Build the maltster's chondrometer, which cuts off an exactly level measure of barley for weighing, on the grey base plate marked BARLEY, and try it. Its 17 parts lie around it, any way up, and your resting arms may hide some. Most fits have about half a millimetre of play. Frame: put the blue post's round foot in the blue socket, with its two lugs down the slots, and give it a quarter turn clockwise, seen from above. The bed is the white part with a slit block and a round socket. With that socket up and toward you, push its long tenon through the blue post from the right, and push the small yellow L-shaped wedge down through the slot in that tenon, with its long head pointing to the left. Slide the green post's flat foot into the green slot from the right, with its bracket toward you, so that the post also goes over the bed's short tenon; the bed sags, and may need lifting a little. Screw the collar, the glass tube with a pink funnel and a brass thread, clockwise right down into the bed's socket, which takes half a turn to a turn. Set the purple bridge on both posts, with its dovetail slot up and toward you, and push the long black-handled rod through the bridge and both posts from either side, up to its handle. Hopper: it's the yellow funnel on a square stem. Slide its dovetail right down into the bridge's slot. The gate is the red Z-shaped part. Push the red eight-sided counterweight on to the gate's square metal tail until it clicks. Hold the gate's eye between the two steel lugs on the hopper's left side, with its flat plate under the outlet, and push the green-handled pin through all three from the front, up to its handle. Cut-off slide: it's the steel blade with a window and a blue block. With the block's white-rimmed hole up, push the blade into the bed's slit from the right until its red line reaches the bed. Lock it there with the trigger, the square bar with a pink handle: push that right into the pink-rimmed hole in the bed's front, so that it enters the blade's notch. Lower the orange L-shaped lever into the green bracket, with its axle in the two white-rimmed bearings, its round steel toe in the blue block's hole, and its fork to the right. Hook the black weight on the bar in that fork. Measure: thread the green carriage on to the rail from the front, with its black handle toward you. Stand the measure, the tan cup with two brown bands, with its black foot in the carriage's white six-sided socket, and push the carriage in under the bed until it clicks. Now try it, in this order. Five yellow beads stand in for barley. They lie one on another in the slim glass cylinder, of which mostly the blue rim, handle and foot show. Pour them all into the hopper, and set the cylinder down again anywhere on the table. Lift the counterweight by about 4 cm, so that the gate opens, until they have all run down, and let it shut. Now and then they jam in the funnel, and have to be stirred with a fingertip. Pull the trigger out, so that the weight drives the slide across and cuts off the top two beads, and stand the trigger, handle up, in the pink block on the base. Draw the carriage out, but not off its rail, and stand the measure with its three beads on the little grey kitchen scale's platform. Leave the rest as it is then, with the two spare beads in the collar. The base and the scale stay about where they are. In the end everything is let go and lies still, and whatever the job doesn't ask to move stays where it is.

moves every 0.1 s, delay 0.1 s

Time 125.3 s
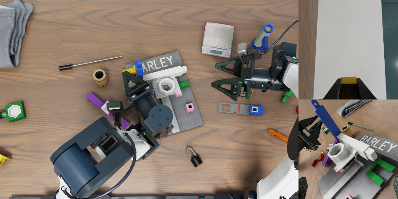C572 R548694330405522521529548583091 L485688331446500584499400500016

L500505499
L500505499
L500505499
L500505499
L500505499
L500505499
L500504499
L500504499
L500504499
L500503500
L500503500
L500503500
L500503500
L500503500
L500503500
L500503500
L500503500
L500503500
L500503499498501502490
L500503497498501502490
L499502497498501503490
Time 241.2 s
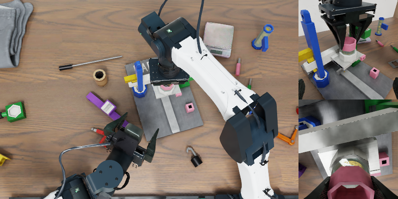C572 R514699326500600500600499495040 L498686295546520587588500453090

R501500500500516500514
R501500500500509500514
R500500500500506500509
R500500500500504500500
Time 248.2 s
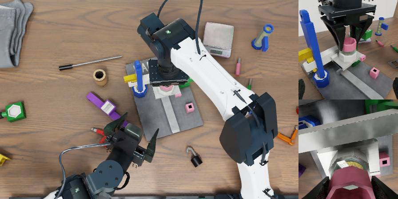C572 R514699326501600500600499504043 L498686295546520587588500453090

R500499500500516500490
R500499500500513500490
R500499500500510500490
R500499500500506500490
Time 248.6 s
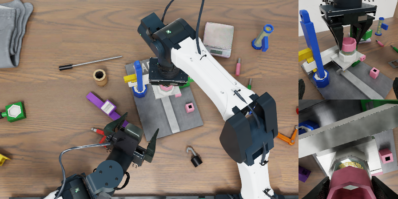C572 R514699326501600499600499492043 L498686295546520587588500453090

hold
hold
hold
hold
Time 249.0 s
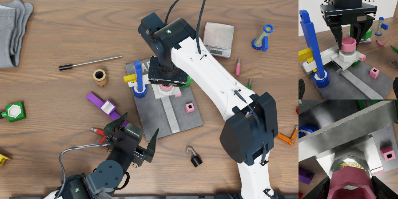C572 R514699326500600499599499487043 L498686295546520587588500453090

R500499501501496500490
R500500501501496500490
R500500500500495500490
R500500500500489500490
R500500500500484500490
R500500500500484500514
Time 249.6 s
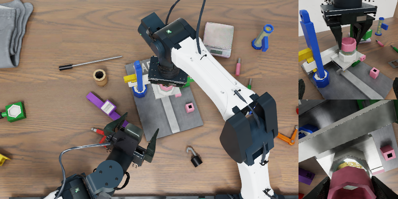C572 R514699326500600499599499486043 L498686295546520587588500453090

R500499500501485500514
R500500500501485500510
R500500500500486500500
R500500500500486500500
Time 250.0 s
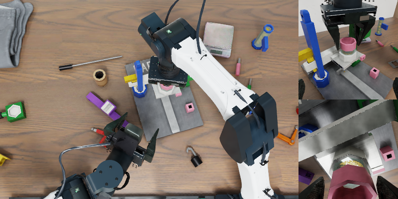C572 R514699326501600499599499488055 L498686295546520587588500453090

R500500500500486500500
R499494500504489502500
R499489501507493504500
R501484498509491505500
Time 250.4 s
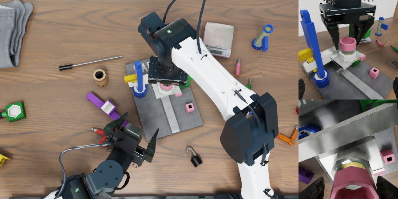C572 R513698328497600504600503492055 L498686295546520587588500453090

R504484496509487504500
R504487495509484503500
R504490495509481502500
R504491494509480501500
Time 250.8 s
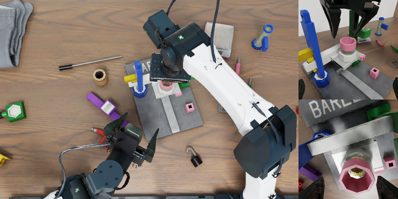C572 R512690328488598518599512502055 L498686295546520587588500453090

R503491494509480500500
R503497495506484499500
R503503495502488498500
R503508495500491497500
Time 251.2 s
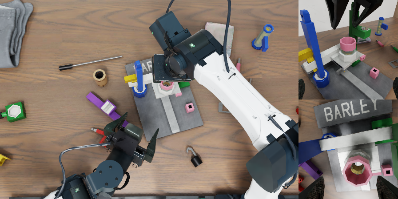C572 R513686328483596524598514512055 L498686295546520587588500453090

R503510495499492497500
R502509495499493497500
R502508496499493497500
R501505497499494498500
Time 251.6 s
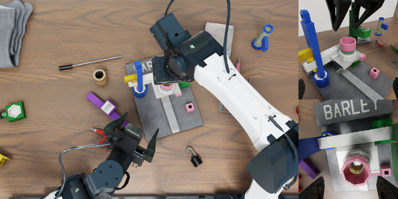C572 R513687327484596523598513515055 L498686295546520587588500453090

R501503498499496499500
R500503498
R500502498
hold
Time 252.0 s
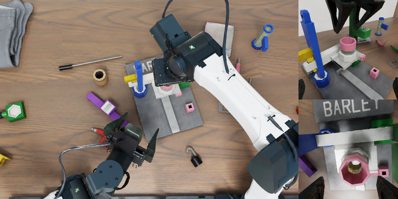C572 R513688327485596523598511519055 L498686295546520587588500453090

hold
hold
R504487490507496499500 L492506506493496502460
R508472480514491497500 L485512513486492503460
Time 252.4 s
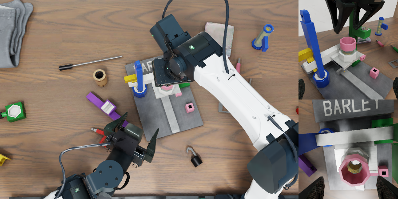C572 R514688326485596523598511519055 L497689295544524587589503454069

R513458474520487497500 L482507518483489500481
R512451473524485496500 L485498518483489495500
R515455474524485494536 L487500516483488494500
R516460475523486492536 L488501515482488494500
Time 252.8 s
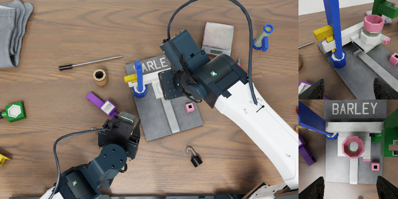C572 R518673315479589541593506535074 L488694300529544585595500468051

R516461475523486492516 L489502515482487494500
R516460475523487492500 L489502515482486493500
R517458475523487493500 L489503515483486492500
R517458475524488493500 L489502515484485492500
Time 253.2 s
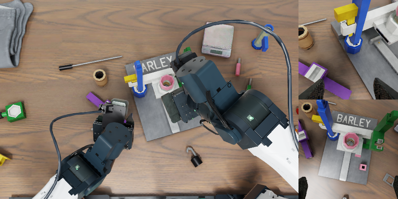C572 R523659305474578557587493550090 L482699304516563576599494484051

R517460475523488493500 L490503515484485492500
R517460475523489493500 L490504515484484492500
R517462476522490493500 L490504515484484492500
R517464477521490493500 L490504515484483492500
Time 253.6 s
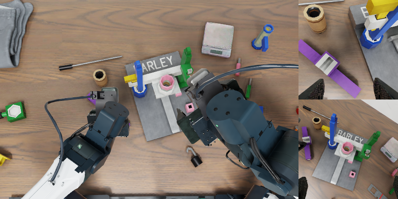C572 R528644294464561571578478559090 L476703308505577564599490504051

R516469481518492493500 L490504515485483492500
R514472484516493494500 L490504515485483492500
R510476488513495495500 L490505515486482492500
R507477491511495497500 L491505516486482492500
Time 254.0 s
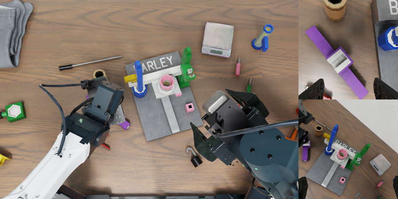C572 R532636287458550575570465563090 L471706312498588548596489525051

R506477493509497498500 L490505515486481492500
R506478494508497499500 L490505515486481492500
R504482497506499500500 L490505515486481492500
R503486500504501500500 L490506515487481492500
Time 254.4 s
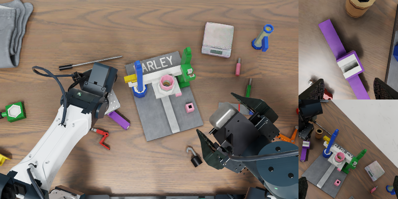C572 R534632284454545576566460564090 L466709315495596528587491548051

R501490502503502500500 L490507515487480493500
R501490502502502501500 L490507514486480493500
R501491502 L491507514487481493500
R501491502 L491508514488481493500
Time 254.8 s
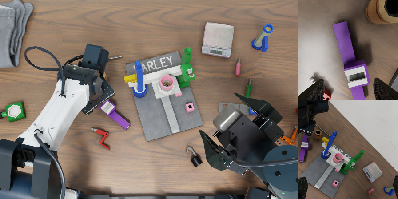C572 R534631284454544577566459563090 L462712319495599512577496564051

R501493502 L493509512490484494500
R500496501 L495511510492487495500
L498512507495491497500
L500512505497494498500
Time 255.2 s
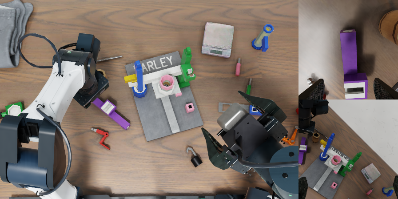C572 R535629284454543578567459562090 L459716321498600502567500574051

L500508504499496498500
L500504503500497499500
L500503503
L500503502
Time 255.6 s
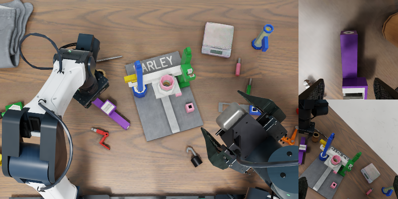C572 R535629284455543578567459562090 L459717321499600501565500576051

L500503502
L500503501
L500502501
hold
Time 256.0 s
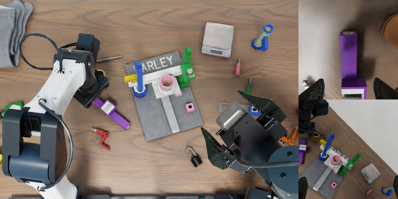C572 R535629284455543578567459562090 L459717322499600501564500576051

hold
hold
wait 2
L500508502
L500518502500501499500
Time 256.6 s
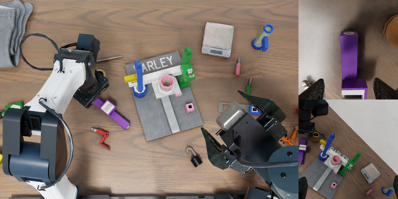C572 R535629284455543578567459562090 L459718322499600501564500577051

L500524499
L499526491496501500500
L499520488495501500500
L499517489496501500500
